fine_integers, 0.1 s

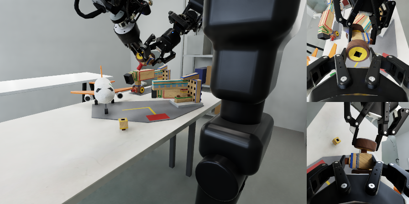R 359 37 258, 29 75 -60, 79 17 59, 59. L 362 77 272, 28 -74 -61, -93 -5 -37, 52. Camera -131 587 296, 62 -73 -29, -77 -64 0
35858,3702,25769,-14030,-22718,-13185,5909,36164,7689,27178,16945,-19262,11888,5174

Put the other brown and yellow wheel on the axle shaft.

35945,4044,26017,-13474,-22376,-13596,1894,36053,7611,27069,16457,-19051,12059,1140
